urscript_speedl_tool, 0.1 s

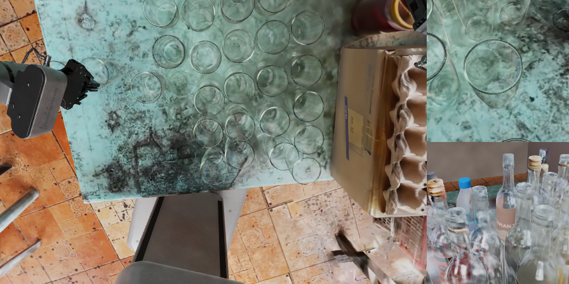R 313 446 83, 9 58 81, 99 3 -13, 64. L -235 593 -53, 35 93 -12, -43 5 -90, 4. Camera 689, 0 96 -27, 100 0 0

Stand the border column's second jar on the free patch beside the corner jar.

speedl(in_tool([0.000, 0.000, 0.000, 0.00, 0.00, 0.00]), a=5) # right
rq_move(0) # right
speedl(in_tool([0.000, 0.001, -0.003, 0.02, 0.05, 0.01]), a=5) # left
rq_move(141) # left
